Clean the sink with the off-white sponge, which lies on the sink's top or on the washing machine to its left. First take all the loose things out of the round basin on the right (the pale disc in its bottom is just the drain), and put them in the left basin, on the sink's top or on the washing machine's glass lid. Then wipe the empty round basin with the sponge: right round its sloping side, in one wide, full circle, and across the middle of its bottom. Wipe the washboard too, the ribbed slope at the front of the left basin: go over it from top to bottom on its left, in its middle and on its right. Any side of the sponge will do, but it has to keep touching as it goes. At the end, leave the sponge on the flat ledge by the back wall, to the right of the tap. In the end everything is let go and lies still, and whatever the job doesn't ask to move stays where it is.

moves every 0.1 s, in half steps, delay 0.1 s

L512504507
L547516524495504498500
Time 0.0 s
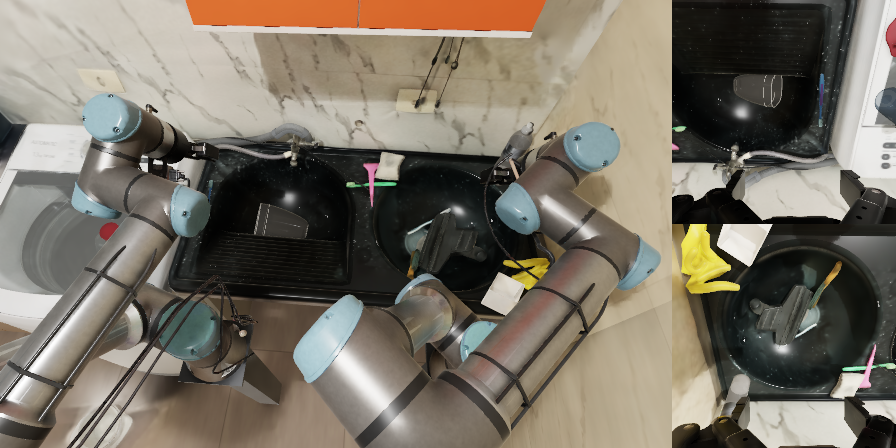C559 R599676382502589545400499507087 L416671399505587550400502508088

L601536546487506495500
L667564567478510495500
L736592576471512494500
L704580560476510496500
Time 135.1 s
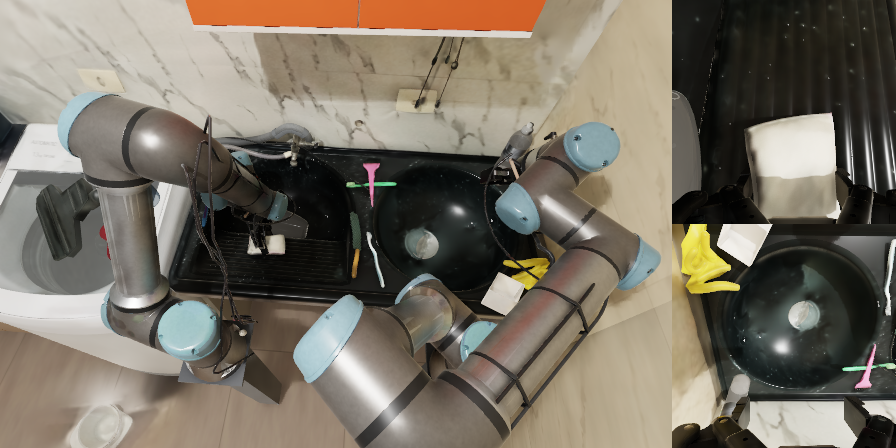C559 R599676382502589545400499507087 L444773389519588456493456410075

L461486475
L461486475
L459486476
L459486476
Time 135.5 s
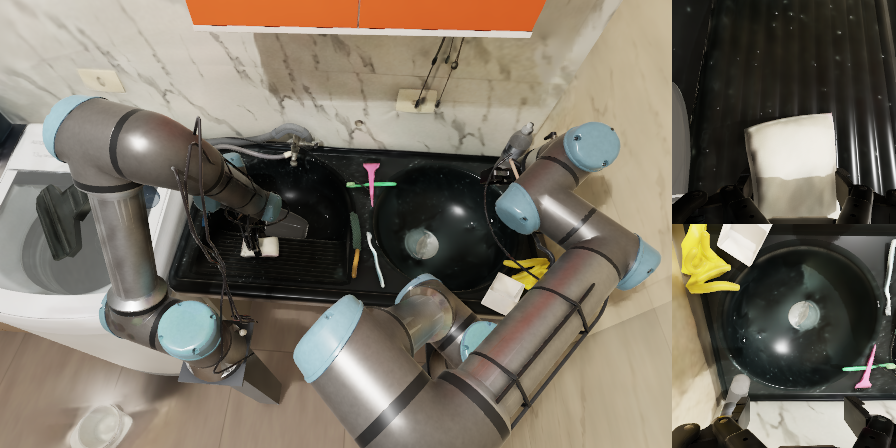C559 R599676382502589545400499507087 L439771386519588456493456410075

L459486476
L459486476
L459486476
L459486476
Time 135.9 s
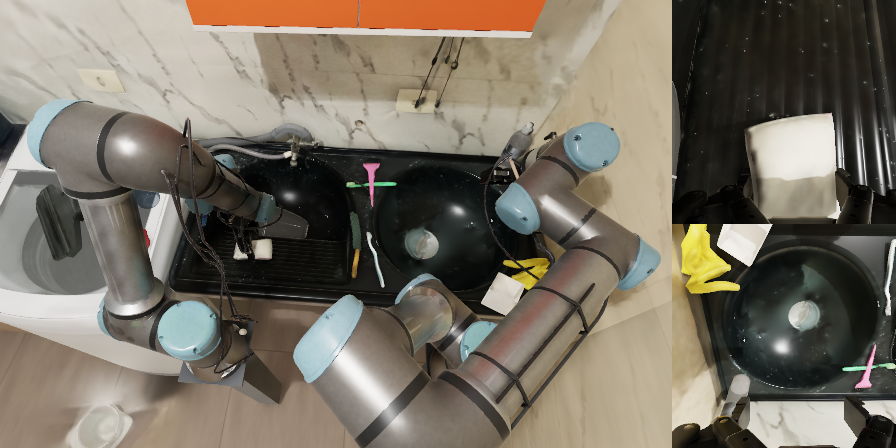C559 R599676382502589545400499507087 L434769383519588456493456410075

L461486475
L461486475
L461486475
L459486476
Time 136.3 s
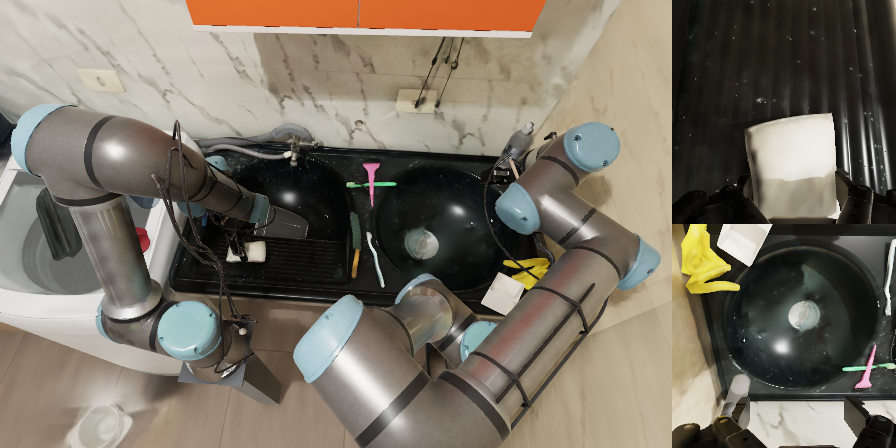C559 R599676382502589545400499507087 L429767379519588456493456410075

L459486476
L459486476
L459486476
L459486476
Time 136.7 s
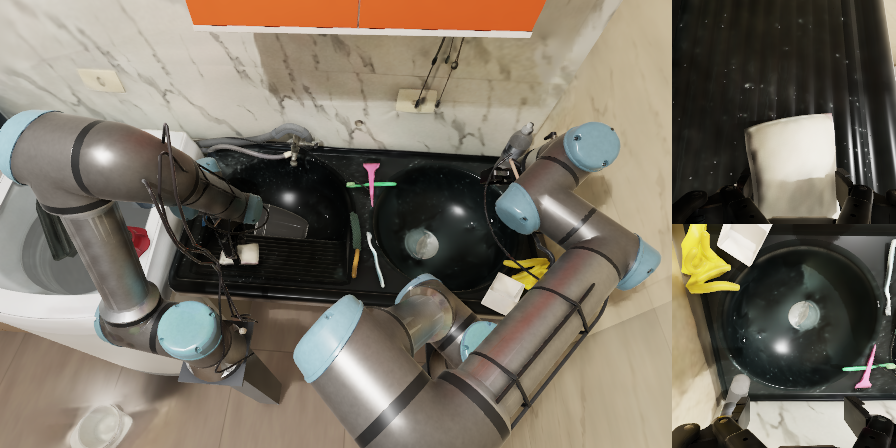C559 R599676382502589545400499507087 L424766376519588456493456410075

L459486476
L463494474
L464504473
L467512469
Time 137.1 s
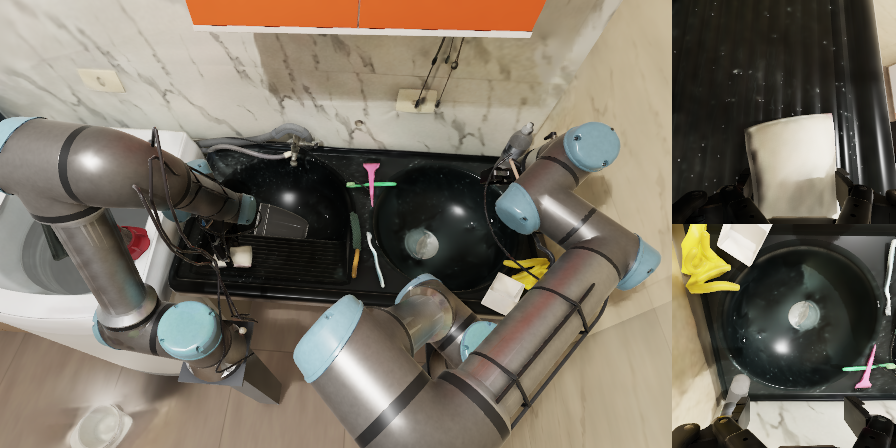C559 R599676382502589545400499507087 L420764374519588456493456410075

L477518485
L485522501
L493524517
L496524529
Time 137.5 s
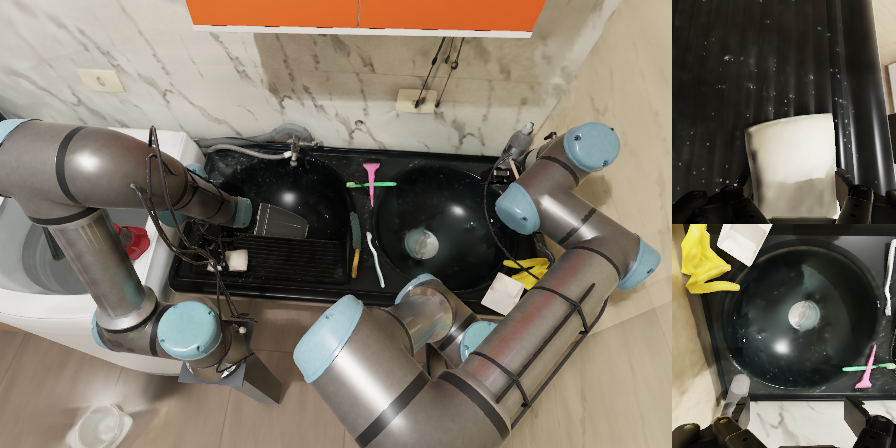C559 R599676382502589545400499507087 L417766372519588456493456410075

L501524538499500498490
L502524544
L502524546
L502524546500500496490
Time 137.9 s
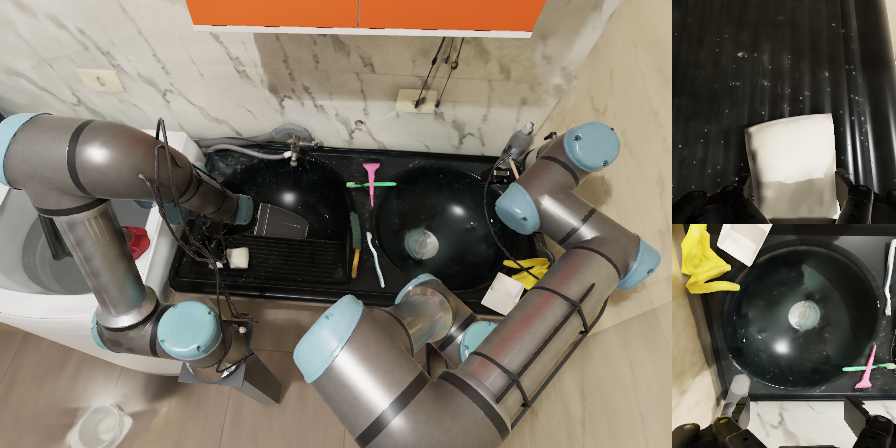C559 R599676382502589545400499507087 L417769376520588456493456410075

L502522541
L502520541
L502522541
L503522543501498497490
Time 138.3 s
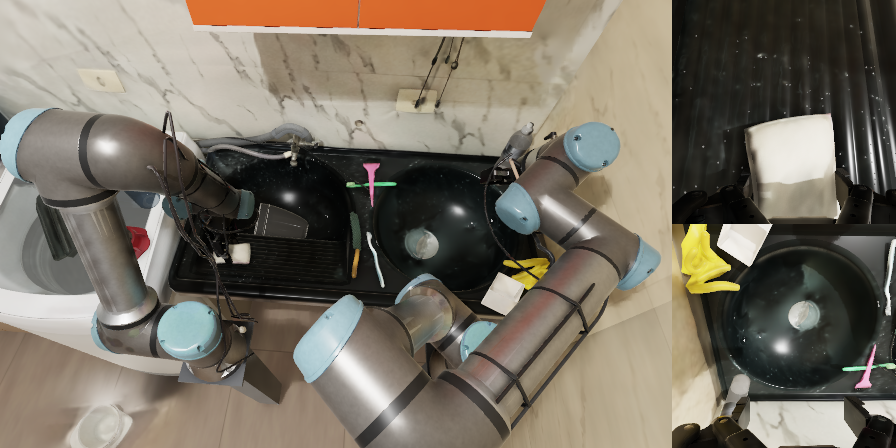C559 R599676382502589545400499507087 L417771381521587456493456410075

L504522545
L504522545
L504522545498498496490
L502520541
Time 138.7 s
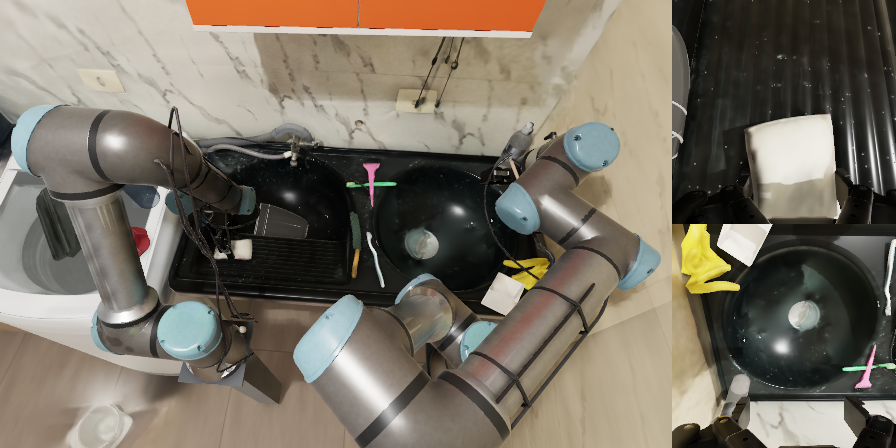C559 R599676382502589545400499507087 L418774386522587456493457410075

L502520541
L502522541
L503522543501500497490
L503522543
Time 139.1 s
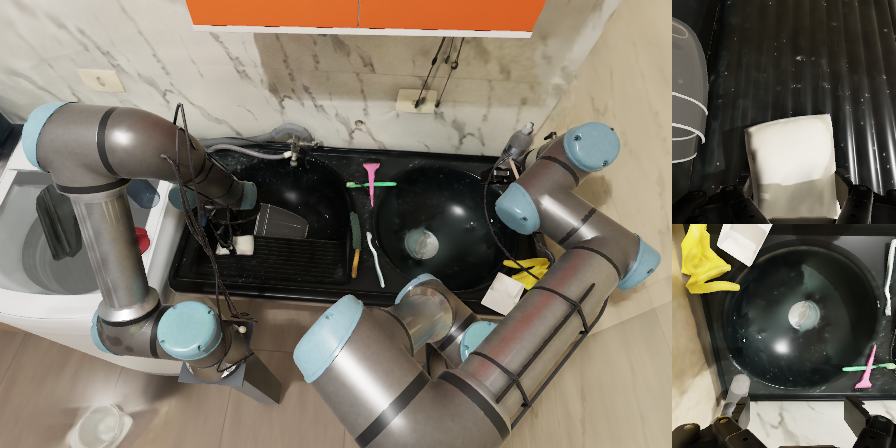C559 R599676382502589545400499507087 L418776391523587456493456410075

L503524543500500496490
L504524545
L504522540
L503504530
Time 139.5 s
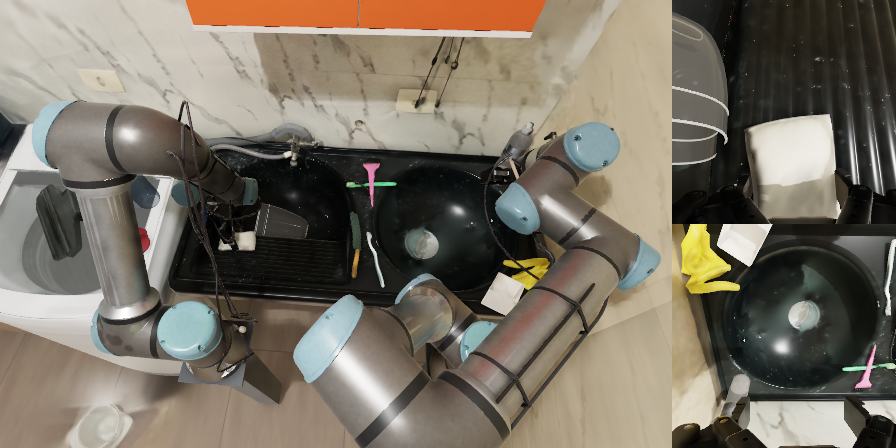C559 R599676382502589545400499507087 L419778396525586456493456410075

L503488521
L504472513
L507462510
L507454510
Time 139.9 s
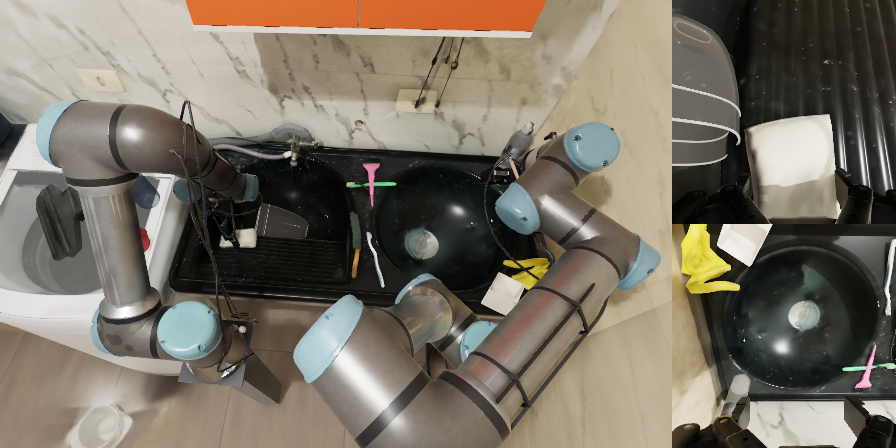C559 R599676382502589545400499507087 L419778399525586456493456410075

L508452507
L508450507
L508452507
L507464505
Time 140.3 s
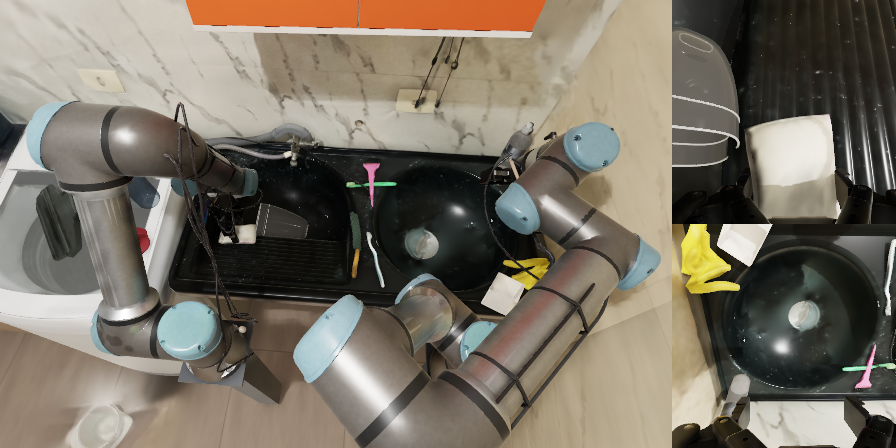C559 R599676382502589545400499507087 L420772399525586456493456410075

L504476504
L504486503
L502492504
L502496504
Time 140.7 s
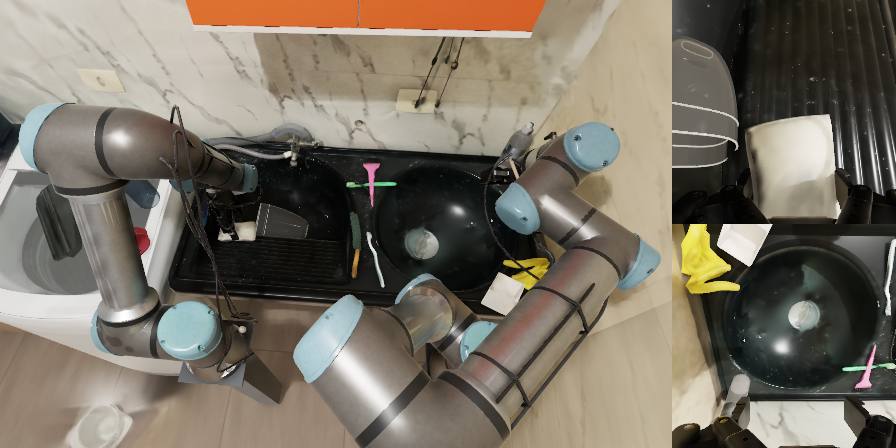C559 R599676382502589545400499507087 L420769400525586456493456410075

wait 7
L499500498500498500490
L499496494499494503490
L498492487497488508490
L497484481495482513490
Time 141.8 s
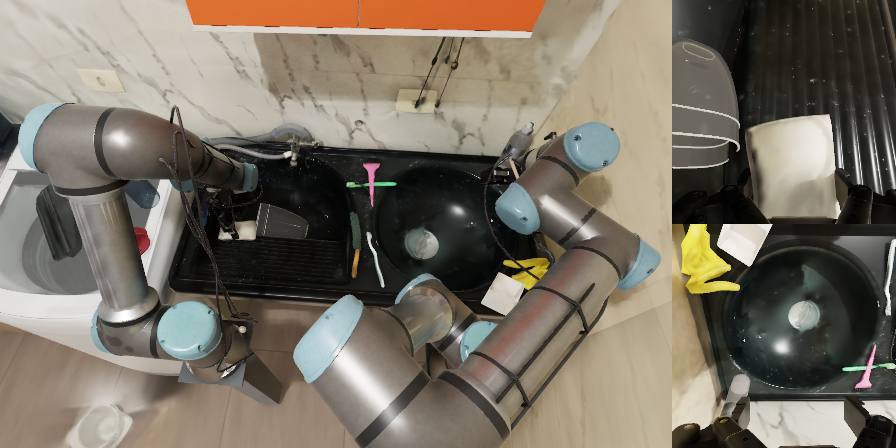C559 R599676382502589545400499507087 L421768400525586456494456410075

L496478473494476519490
L496470464491470522490
L494466456489464528490
L491460451489458532490
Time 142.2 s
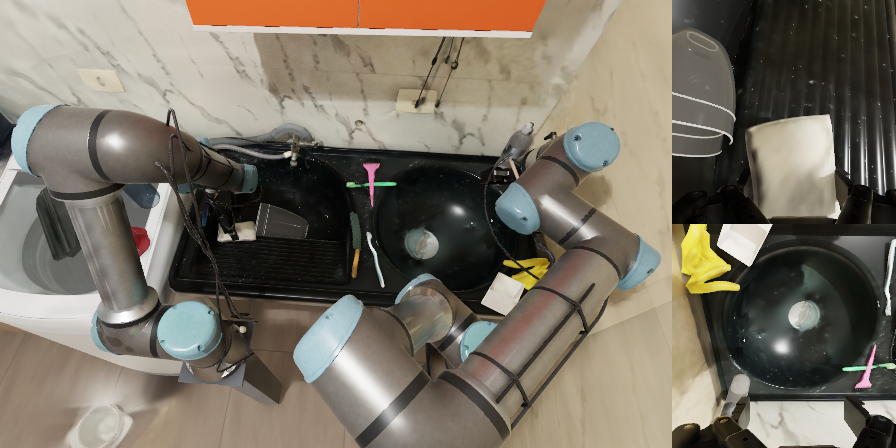C559 R599676382502589545400499507087 L420766397523587456504454411075

L490458444489452537490
L488456439489446541490
L485454434488442544490
L483454430489438546490
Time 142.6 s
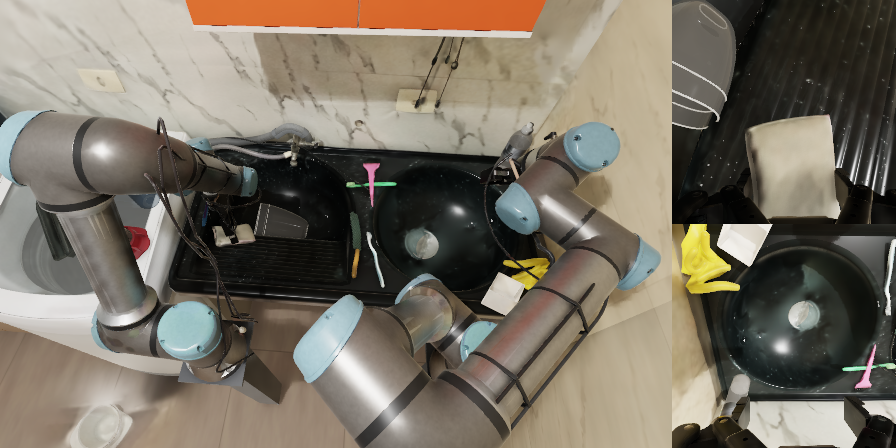C559 R599676382502589545400499507087 L419761391519588456528452417075

L481454425490436547490
L480456423490434547490
L479460421493434548490
L476462420493434548490
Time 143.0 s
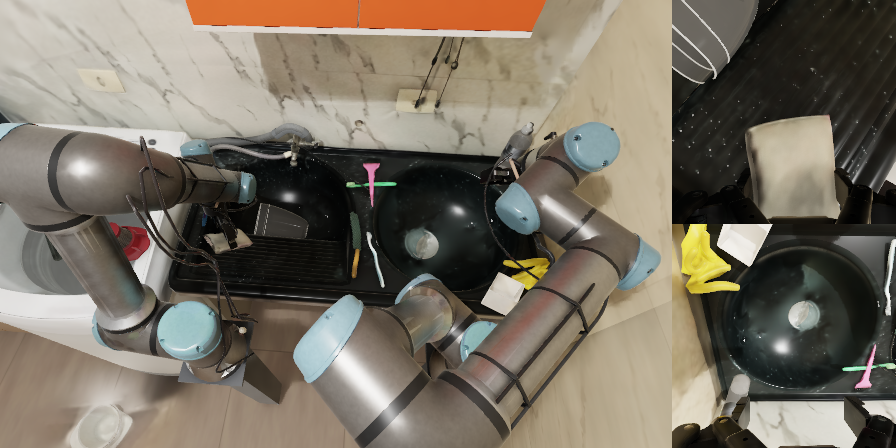C559 R599676382502589545400499507087 L417755383513589456557457430075

L475466421495434549490
L473470422497434548490
L474474424498436546490
L474478428501438542490
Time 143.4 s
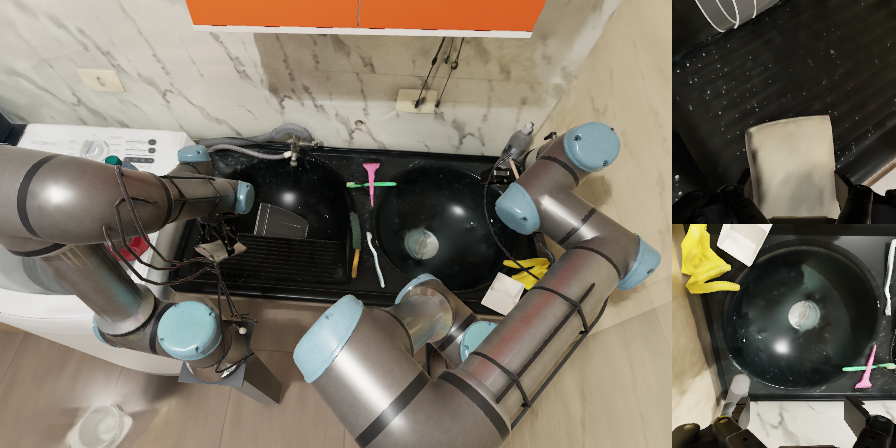C559 R599676382502589545400499507087 L414751373507590457582470450075

L474482433502442539490
L476484438502446537490
L477488444502452535490
L478490451502458530490
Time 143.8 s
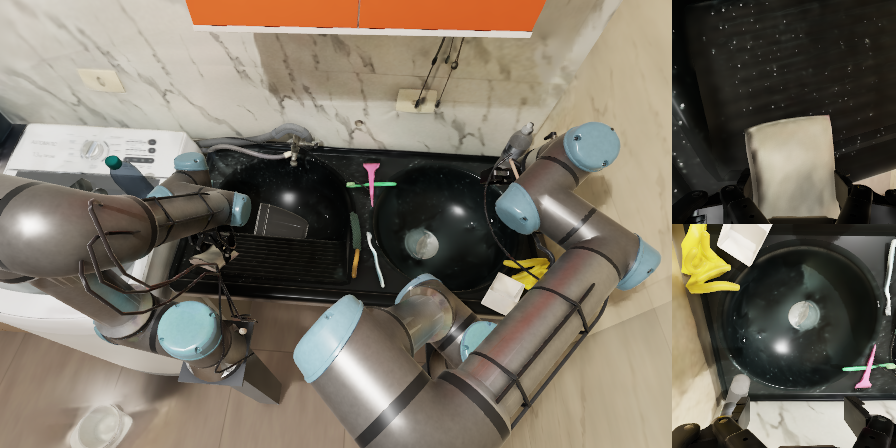C559 R599676382502589545400499507087 L411748365502591459595486472075

L481492458502464526490
L485494465503470519490
L488496475503478514490
L492498484502486508490
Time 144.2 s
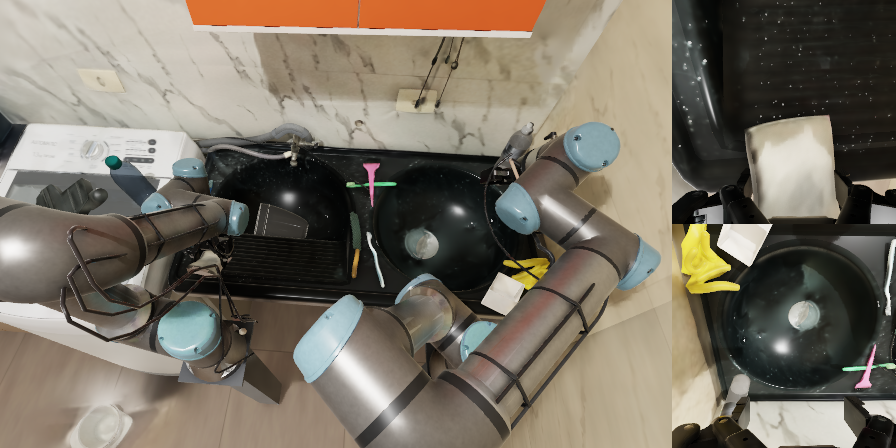C559 R599676382502589545400499507087 L409747360498591460599497488075

L496500491501492506490
L497500495
L498502496
hold
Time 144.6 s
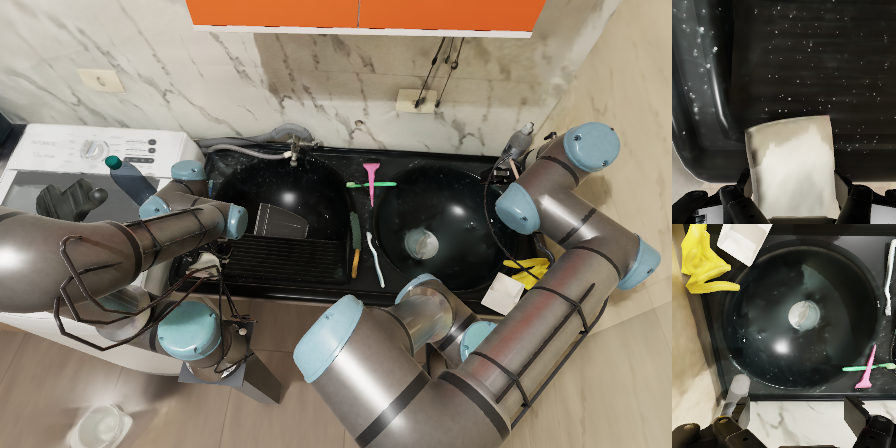C559 R599676382502589545400499507087 L408747359497592460600500492075

hold
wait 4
L501510497
L502522495
L501534493
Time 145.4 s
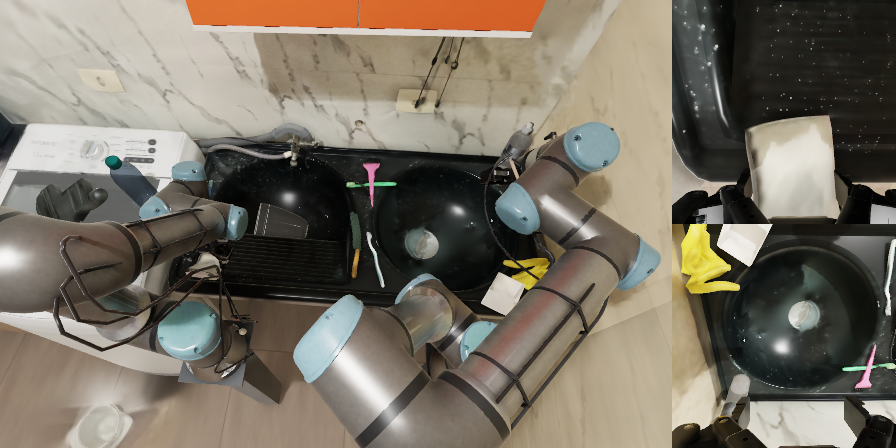C559 R599676382502589545400499507087 L408748359497592460600500492075

L502542490
L501546488
L501540488
L502540495
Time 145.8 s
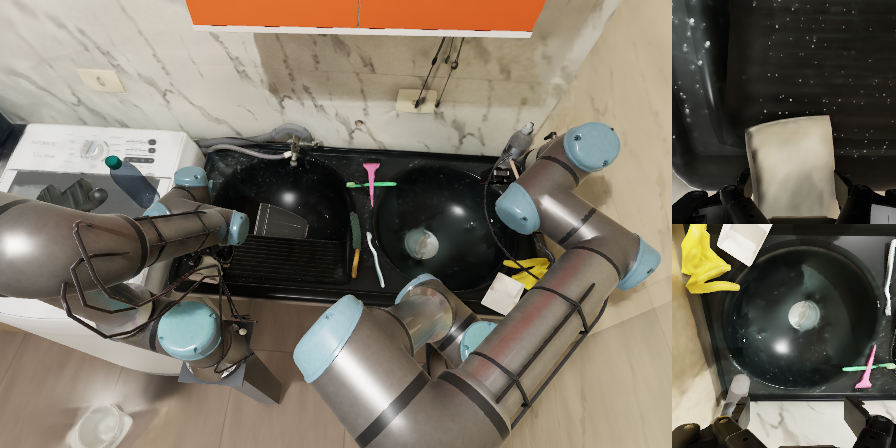C559 R599676382502589545400499507087 L408753357497592460600500492074

L500540500
L504536512
L507532523
L508528530
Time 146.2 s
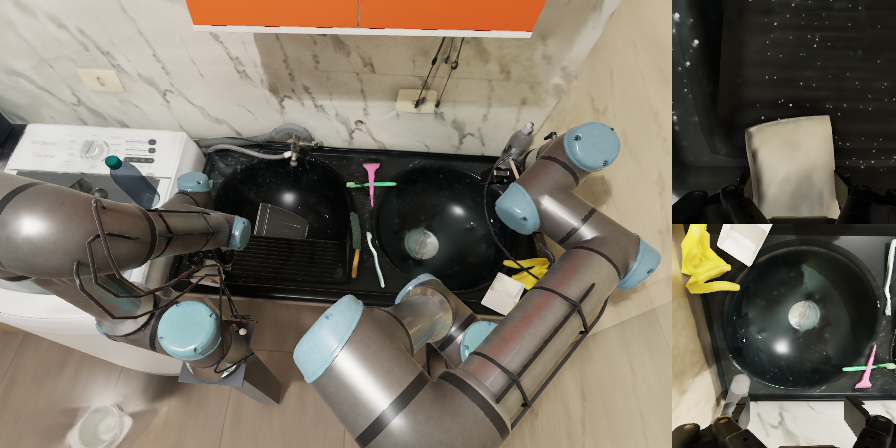C559 R599676382502589545400499507087 L408757358497592460600500492074

L510526538
L511524539
L510524542
L510524544
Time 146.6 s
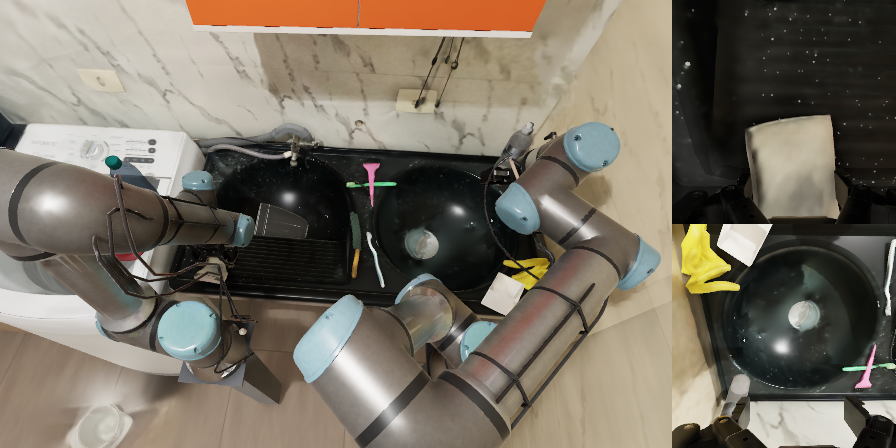C559 R599676382502589545400499507087 L409760362497592460600500492074

L510524544
L508518534
L508518534
L508518534
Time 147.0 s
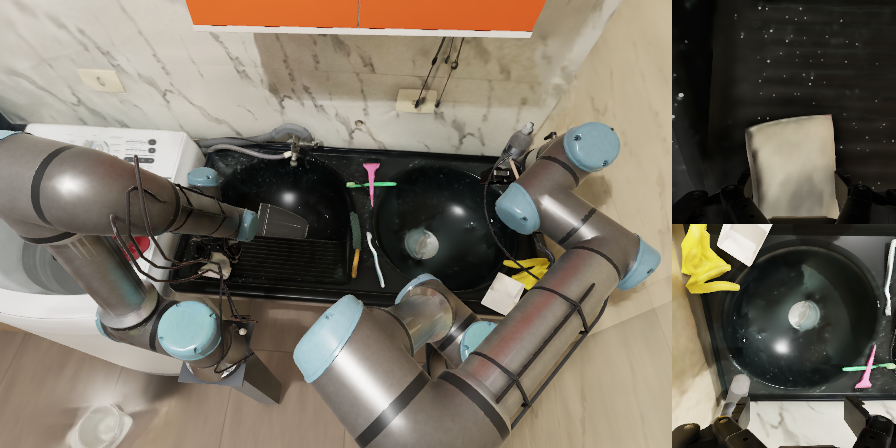C559 R599676382502589545400499507087 L411763367497592460600500492074

L510520538
L509520540
L510522542
L510522544
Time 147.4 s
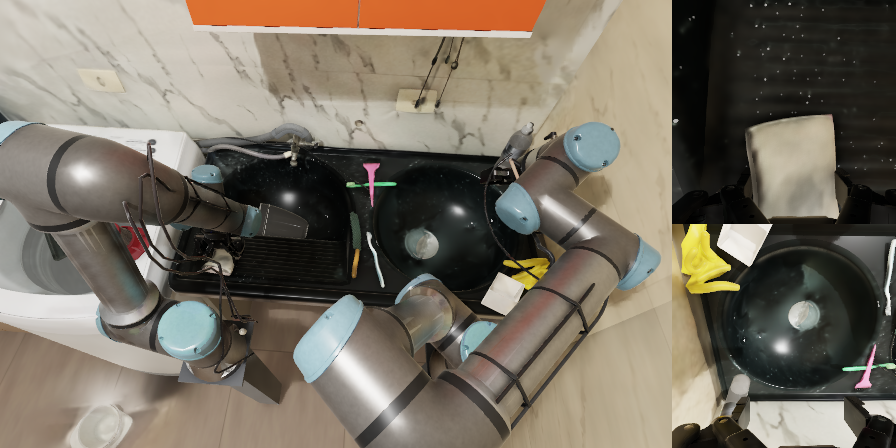C559 R599676382502589545400499507087 L412765371497592460600500492074

L510522544
L510522544
L508518534
L508518534
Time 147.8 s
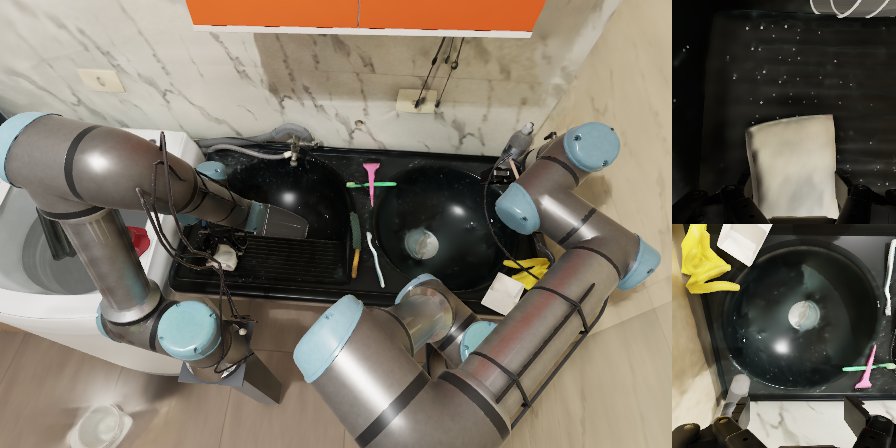C559 R599676382502589545400499507087 L413768376497592460600500492074

L507518537
L508520539
L509520540
L508520539
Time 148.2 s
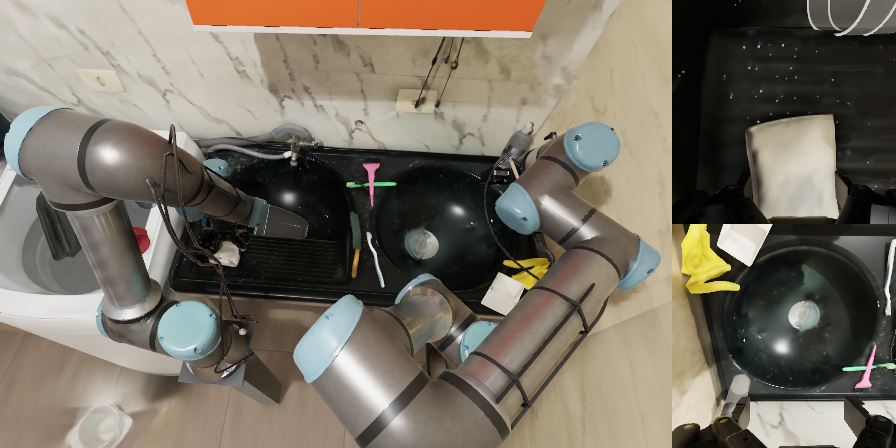C559 R599676382502589545400499507087 L414770380497592460600500492074

L509520536
L508518534
L506516530
L505514529
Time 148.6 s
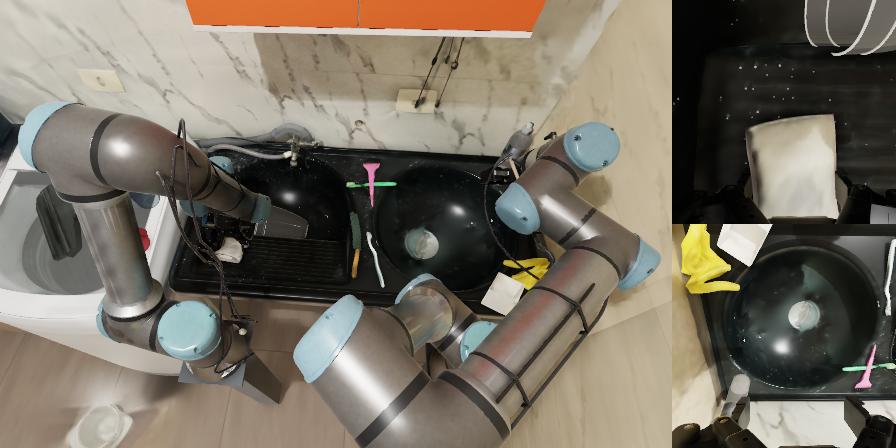C559 R599676382502589545400499507087 L415772384497592460600500492074

L505514524
L504512522
L503510519
L505508515
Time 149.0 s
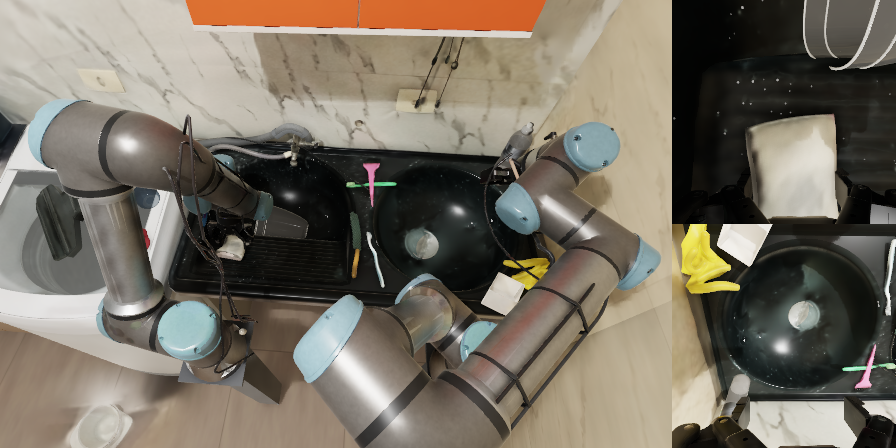C559 R599676382502589545400499507087 L416774387497592460600500492074

L506506513
L508506512
L510506511
L512504510
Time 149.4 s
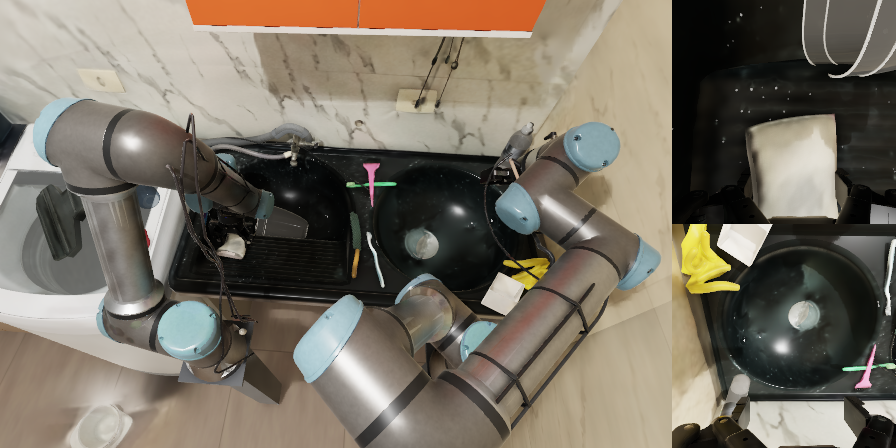C559 R599676382502589545400499507087 L417775389497592460600500492074

L511504508
L511504508
L510504506
L510504506
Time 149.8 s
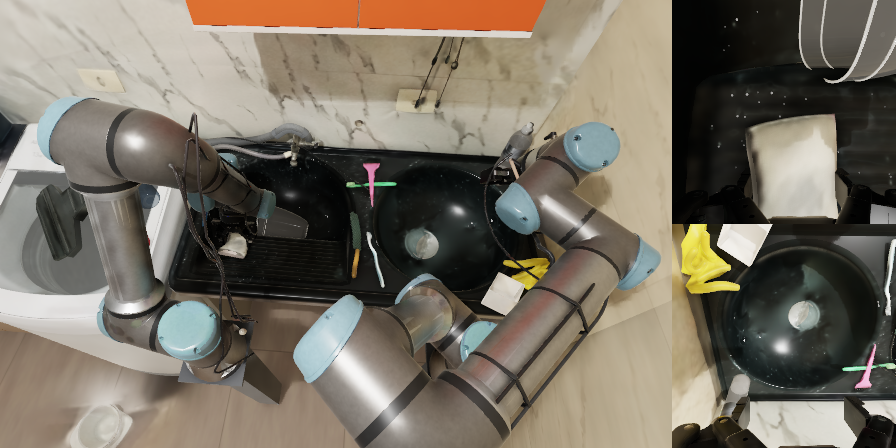C559 R599676382502589545400499507087 L418775390497592460600500492074

L509502505
L509502505
L509502505
L507502505
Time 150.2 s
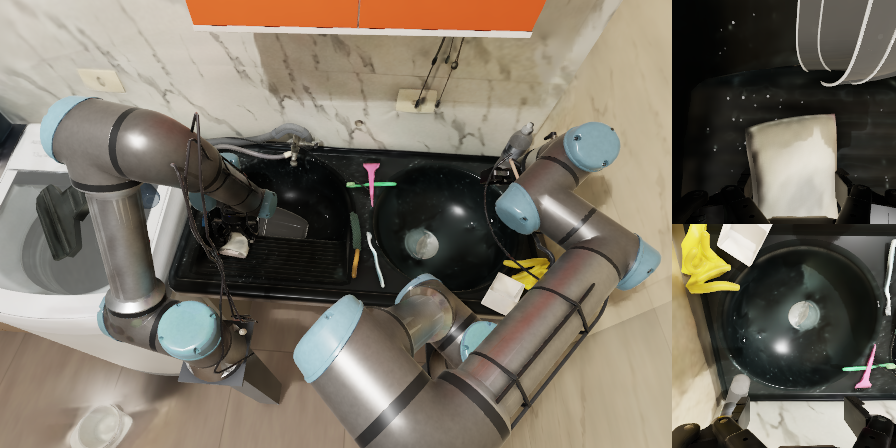C559 R599676382502589545400499507087 L419776390497592460600500492074

L507502505497500499490
L507502505
L507502505
L507502505
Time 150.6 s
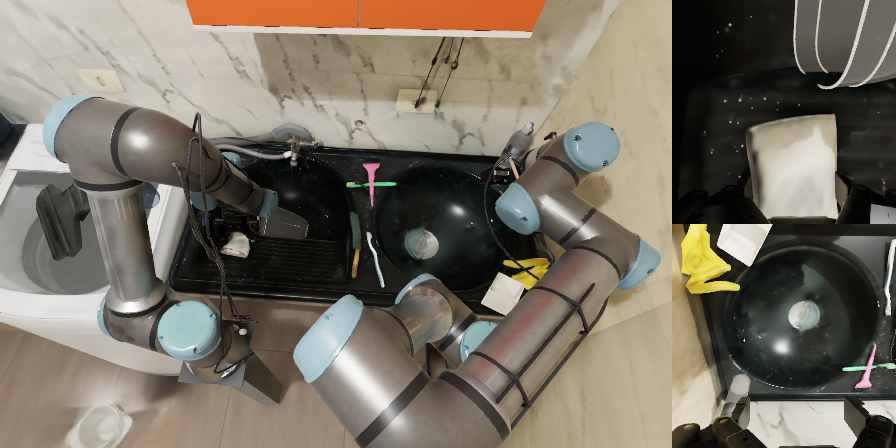C559 R599676382502589545400499507087 L420776391497591460600500492074

L507502505
L506502504
L504502503
hold
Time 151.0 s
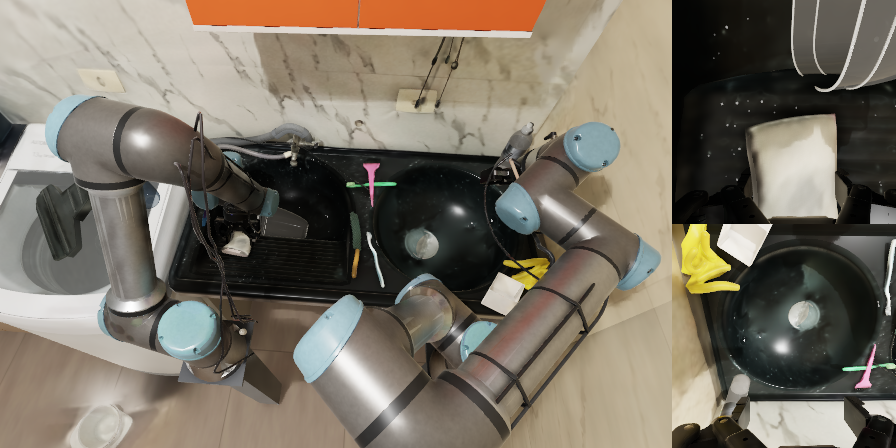C559 R599676382502589545400499507087 L420776392497591459600500492074

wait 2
L513500500
L526500498
L536500496
L543500497
L547500495
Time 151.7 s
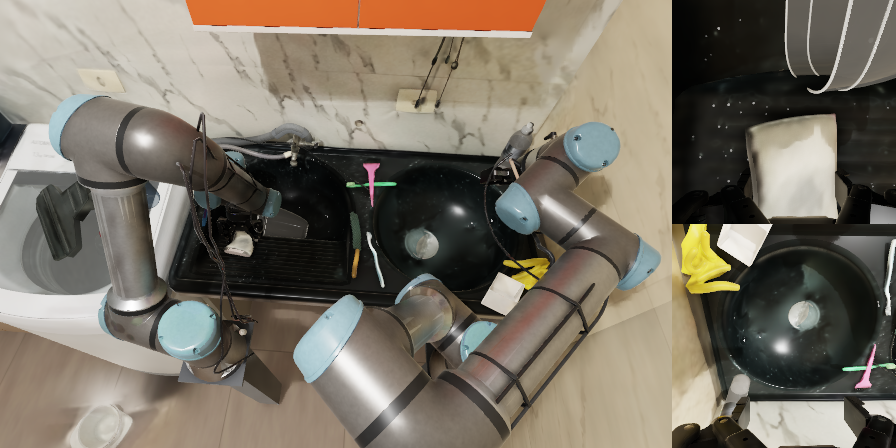C559 R599676382502589545400499507087 L423776392497591459600500492074

L548500494
L548500494
L548500494
L538500495
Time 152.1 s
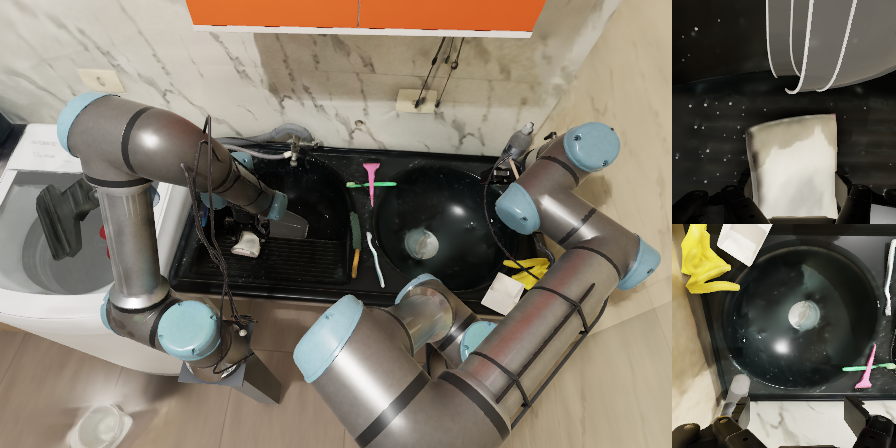C559 R599676382502589545400499507087 L429776391497591459600500492074

L538500495
L539500494
L544500494
L547500495
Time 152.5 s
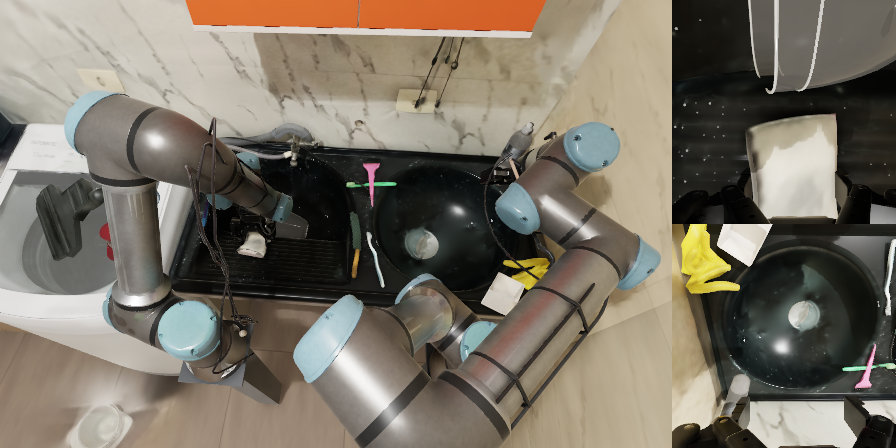C559 R599676382502589545400499507087 L434776391497591459600500492074

L548500494
L548500494
L549500496
L549500496498500501490
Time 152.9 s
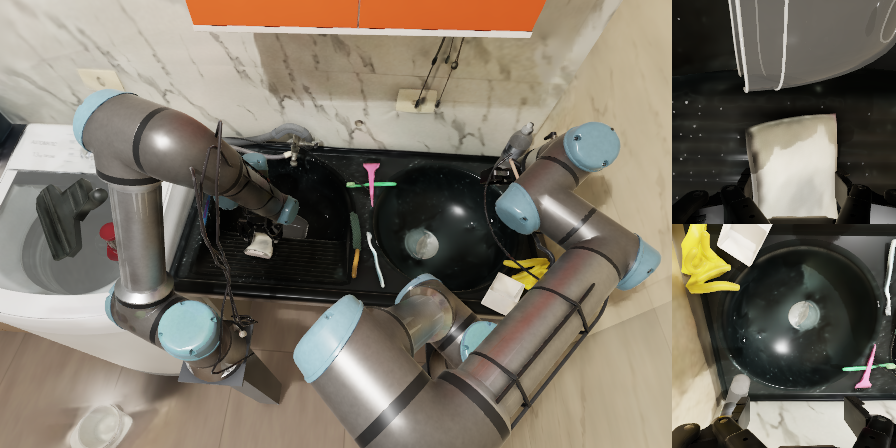C559 R599676382502589545400499507087 L439776390497591459600500492074

L538500497
L538500497
L540500496
L543500497
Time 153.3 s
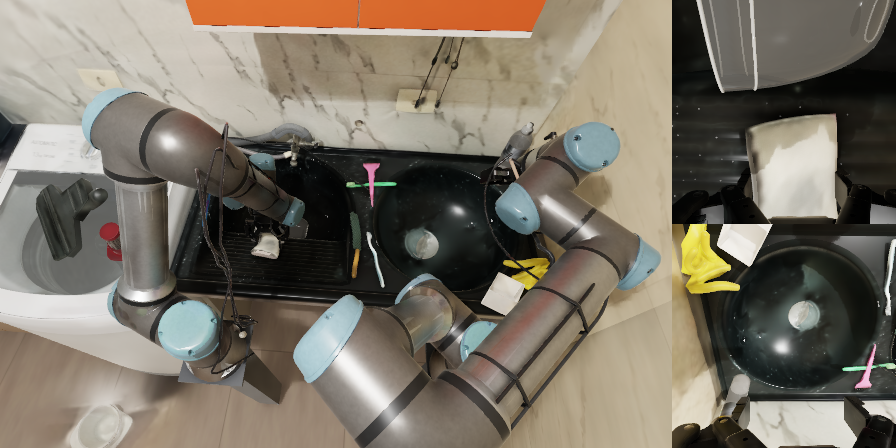C559 R599676382502589545400499507087 L444776390497591458600500492074

L547500495
L548500494
L548500494
L549500496
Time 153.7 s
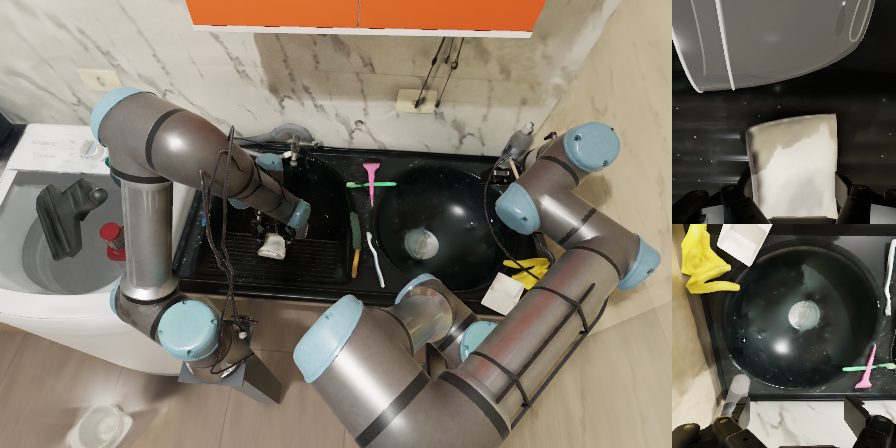C559 R599676382502589545400499507087 L450776389496591458600500492074

L549500496
L540500496
L540500496
L540500496
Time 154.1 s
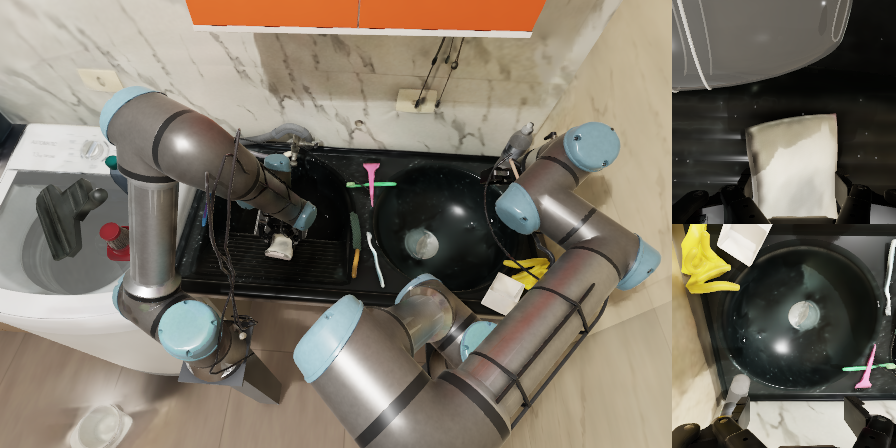C559 R599676382502589545400499507087 L455776389496591458600500492074

L543500497497500499490
L547500497
L547500497
L549500496
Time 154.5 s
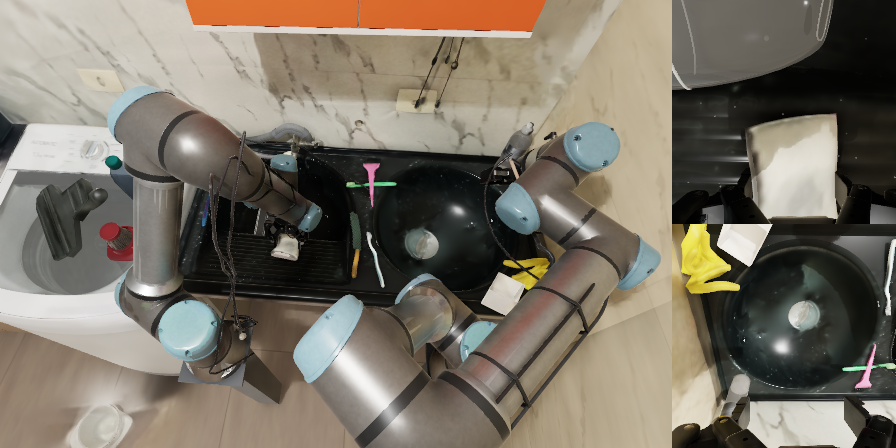C559 R599676382502589545400499507087 L461776388497591458600500492074

L549500496
L549500496
L540500496
L540500496
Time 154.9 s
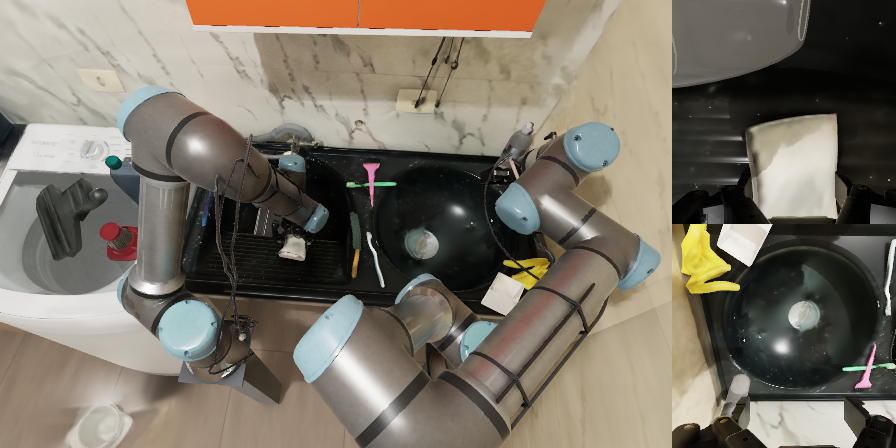C559 R599676382502589545400499507087 L466776388497590457600500492074

L540500496
L542500495
L545500496
L547500495
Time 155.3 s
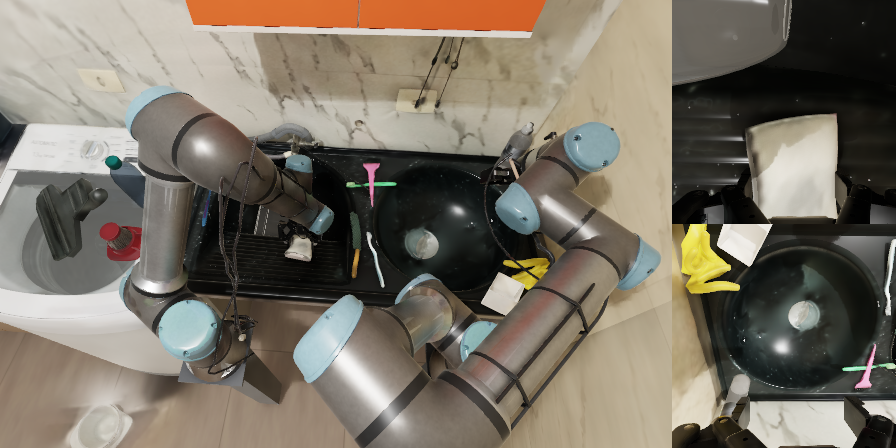C559 R599676382502589545400499507087 L471776388497590457600500492074

L549500496
L549500496
L547500495
L540500496
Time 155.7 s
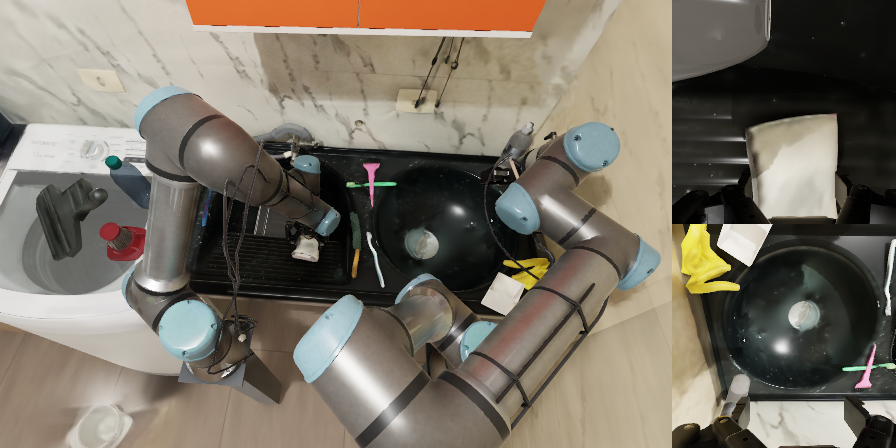C559 R599676382502589545400499507087 L477776387497590457600500492074

L527488500
L518476505
L509466509
L506456513
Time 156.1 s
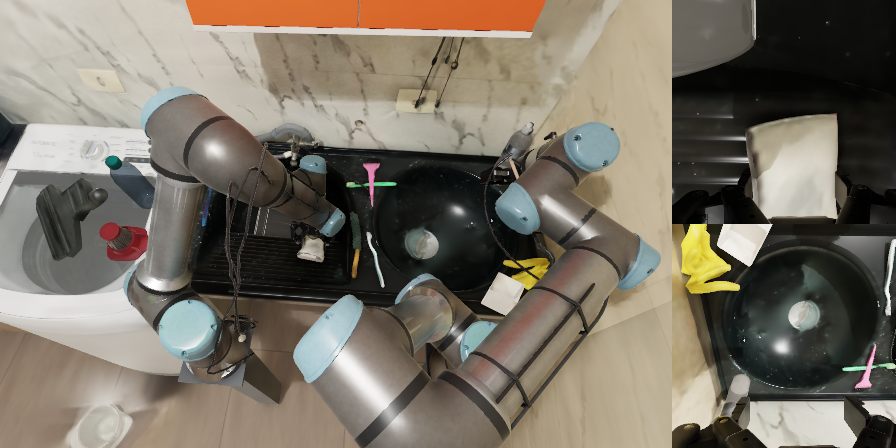C559 R599676382502589545400499507087 L481775387497590457600500492074

L504452513
L502450517
L502450517
L499458516
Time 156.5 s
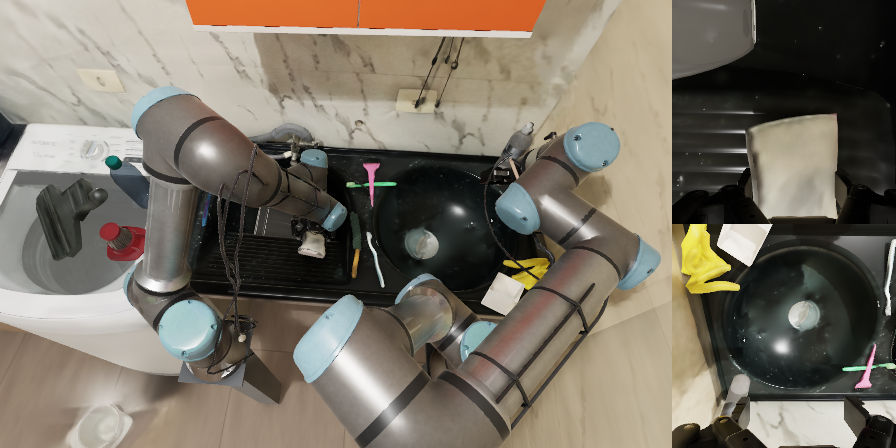C559 R599676382502589545400499507087 L482770388497590457600500492074

L499468512
L499480507
L498488505
L499492503
